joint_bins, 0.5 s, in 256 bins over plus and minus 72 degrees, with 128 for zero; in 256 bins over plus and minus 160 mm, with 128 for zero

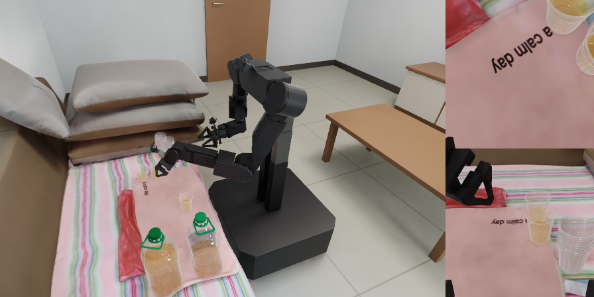R joints 16 35 63 -125 -10 -70 4, 347 -174 217, 97 -3 -26, -3 -100 -1, 82. L joints 22 10 -30 76 3 -5 -65, 586 -92 151, 46 -34 -82, -59 -80 0, 83. Torso joints 160. Base. Camera 694 1023 1018, -30 -77 -56, -93 36 0

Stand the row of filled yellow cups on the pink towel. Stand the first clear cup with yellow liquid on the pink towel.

128 128 128 128 128 128 128 211 128 128 128 128 128 128 128 211 128 128 108 128
